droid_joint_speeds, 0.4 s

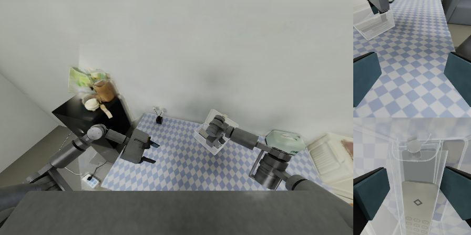R joints 145 -95 19 48 35 -85 10, 507 -266 61, 17 -21 -96, -64 72 -27, 64. L joints -111 -74 135 -102 -67 70 51, 365 117 171, -10 -79 -60, -99 12 1, 80. Torso joints 12. Base. Camera 72 -3 764, 68 0 -73, 0 -100 -1

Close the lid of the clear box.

[0.12, 0.07, 0.11, 0.31, 0.04, -0.34, 0.02, 0.24, 0.00, 0.00, 0.00, 0.00, 0.00, 0.00, 0.00, 0.01, 0.000, 0.000, 0.000, 0.000]
